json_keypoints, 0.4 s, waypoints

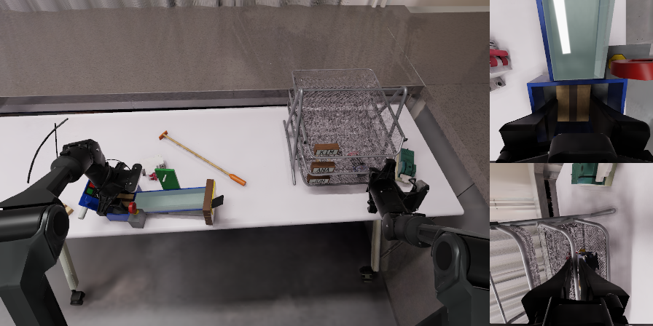R 431 -395 102, 89 -18 -41, -40 8 -91, 11. L 411 322 27, -1 -10 -100, -99 14 0, 42. Camera 7 -2 773, 57 -4 -82, -4 -100 1
{"right": {"points": [324.1, -373.5, 151.0, 437.7, -395.9, 115.8, 425.2, -393.3, 87.4]}, "left": {"points": [412.3, 333.6, 146.3, 380.1, 326.0, 26.9, 441.3, 317.5, 26.9]}}

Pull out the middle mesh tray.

{"right": {"points": [324.2, -373.4, 151.2, 435.8, -395.6, 111.6, 427.1, -393.7, 91.8]}, "left": {"points": [412.4, 333.6, 146.2, 383.5, 325.5, 26.8, 437.7, 318.0, 26.7]}}
